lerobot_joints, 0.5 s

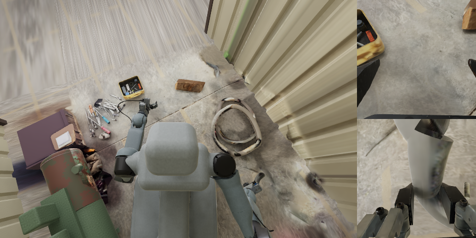R joints -145 67 51 102 79 -1 16, -117 -556 115, 17 -40 -90, -86 -51 7, 30. L joints 71 -74 -25 -101 -13 38 1, 536 220 215, 79 -11 -60, -15 -99 -2, 101. Camera -47 -21 1514, 31 1 -95, 2 -100 0
{"right_j1.pos": -145.2, "right_j2.pos": 67.3, "right_j3.pos": 51.2, "right_j4.pos": 101.6, "right_j5.pos": 78.6, "right_j6.pos": -0.8, "right_j7.pos": 16.4, "right_grip.pos": 30, "left_j1.pos": 70.6, "left_j2.pos": -74.1, "left_j3.pos": -24.6, "left_j4.pos": -100.8, "left_j5.pos": -13.2, "left_j6.pos": 37.5, "left_j7.pos": 1.1, "left_grip.pos": 100}

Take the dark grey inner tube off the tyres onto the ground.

{"right_j1.pos": -140.4, "right_j2.pos": 66.8, "right_j3.pos": 49.2, "right_j4.pos": 88.9, "right_j5.pos": 78.3, "right_j6.pos": 0.8, "right_j7.pos": 8.7, "right_grip.pos": 0, "left_j1.pos": 70.6, "left_j2.pos": -74.1, "left_j3.pos": -24.6, "left_j4.pos": -100.8, "left_j5.pos": -13.2, "left_j6.pos": 37.5, "left_j7.pos": 1.1, "left_grip.pos": 100}
